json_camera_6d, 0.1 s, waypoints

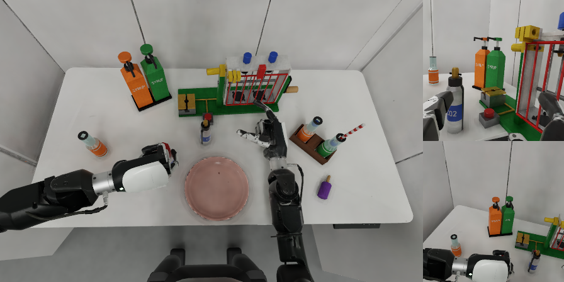R 112 -72 676, -88 -47 4, 46 -83 31, 99, tips 0 87 186, 2 211 176, 0 118 110, -25 125 117, -49 124 113. L -129 27 605, 16 -60 79, 98 20 -4, 34, tips 5 123 189, 4 175 185, 10 119 114, 34 124 118, 58 125 113. Camera 717, 3 -40 -92
{"right": {"position": [0.112, -0.072, 0.676], "rotation": [0.112, -0.291, -0.950, 0.457, -0.834, 0.309], "gripper": 0.099, "thumb": [0.000, 0.087, 0.186], "index": [0.002, 0.211, 0.176], "middle": [0.000, 0.118, 0.110], "ring": [-0.025, 0.125, 0.117], "little": [-0.049, 0.124, 0.113]}, "left": {"position": [-0.129, 0.027, 0.605], "rotation": [0.133, -0.776, -0.616, 0.979, 0.201, -0.042], "gripper": 0.034, "thumb": [0.005, 0.123, 0.189], "index": [0.004, 0.175, 0.185], "middle": [0.010, 0.119, 0.114], "ring": [0.034, 0.124, 0.118], "little": [0.058, 0.125, 0.113]}}

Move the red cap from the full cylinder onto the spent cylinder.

{"right": {"position": [0.112, -0.072, 0.676], "rotation": [0.112, -0.291, -0.950, 0.457, -0.834, 0.309], "gripper": 0.099, "thumb": [0.000, 0.087, 0.186], "index": [0.002, 0.211, 0.176], "middle": [0.000, 0.118, 0.110], "ring": [-0.025, 0.125, 0.117], "little": [-0.049, 0.124, 0.113]}, "left": {"position": [-0.137, 0.024, 0.611], "rotation": [0.126, -0.768, -0.628, 0.980, 0.196, -0.043], "gripper": 0.000, "thumb": [0.005, 0.123, 0.189], "index": [0.004, 0.175, 0.185], "middle": [0.010, 0.119, 0.114], "ring": [0.034, 0.124, 0.118], "little": [0.058, 0.125, 0.113]}}
